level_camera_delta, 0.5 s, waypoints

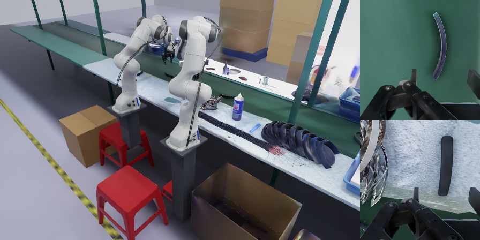R 87 798 1803, 0 100 0, -85 0 52, 69. L -114 815 2293, 0 100 0, -78 0 -62, 70. Camera 1675, 0 54 84, 100 0 0

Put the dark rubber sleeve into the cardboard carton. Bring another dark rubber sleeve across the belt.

R497504506500501500501 L499502501500499500499
